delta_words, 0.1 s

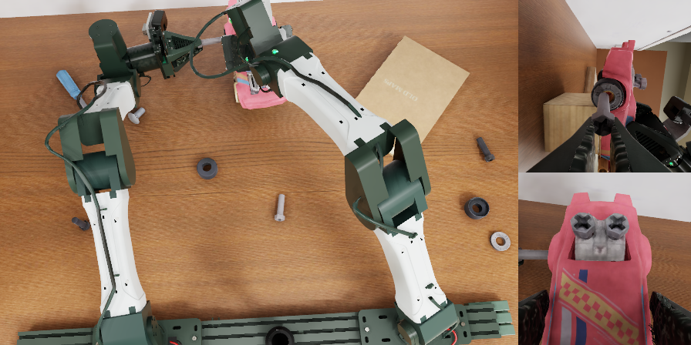R -16 742 542, -12 70 70, 98 -1 18, 88. L -146 791 574, 96 2 29, 1 -100 2, 18. Camera 886, -1 94 33, 100 1 0

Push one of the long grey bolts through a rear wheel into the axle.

R right 1 down 4 near 3 tipnear 1 close 14 L right 1 up 5 tipaway 1 close 14
